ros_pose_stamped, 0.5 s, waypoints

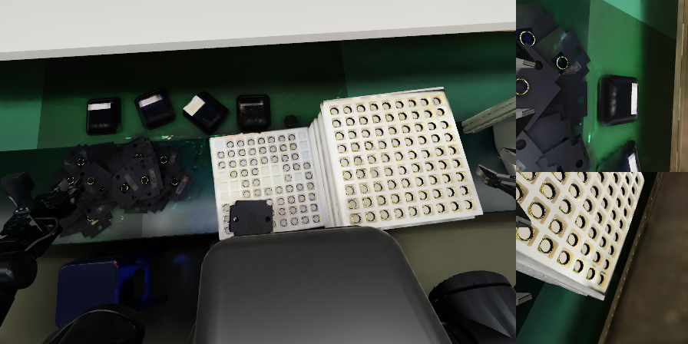R 266 -534 270, 72 38 -58, 49 -87 4, 64. L 315 556 112, 71 4 -70, 6 -100 0, 40. Camera 155 25 870, 20 -1 -98, -7 -100 0
right_pose: {position: {x: 0.2659, y: -0.5344, z: 0.2698}, orientation: {x: -0.856, y: -0.235, z: -0.449, w: 0.101}}
right_gripper: {position: 0.0641}
left_pose: {position: {x: 0.3153, y: 0.5560, z: 0.1115}, orientation: {x: -0.922, y: -0.026, z: -0.386, w: 0.011}}
left_gripper: {position: 0.0395}

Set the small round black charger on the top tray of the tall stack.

right_pose: {position: {x: 0.2658, y: -0.5345, z: 0.2697}, orientation: {x: -0.856, y: -0.235, z: -0.449, w: 0.101}}
right_gripper: {position: 0.0635}
left_pose: {position: {x: 0.3090, y: 0.5560, z: 0.1187}, orientation: {x: -0.922, y: -0.027, z: -0.385, w: 0.010}}
left_gripper: {position: 0.0400}
